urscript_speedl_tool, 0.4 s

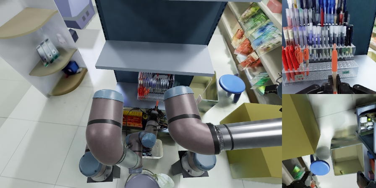R 668 566 374, 19 88 44, -93 1 38, 87. L 95 866 465, 23 39 89, 97 0 -25, 8. Camera 998, -2 82 57, 100 2 0

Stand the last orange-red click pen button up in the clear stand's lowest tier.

speedl(in_tool([0.000, 0.000, 0.000, 0.00, 0.00, 0.00]), a=5) # right
rq_move(0) # right
speedl(in_tool([0.064, -0.046, 0.089, 0.18, 0.36, 0.00]), a=5) # left
rq_move(255) # left
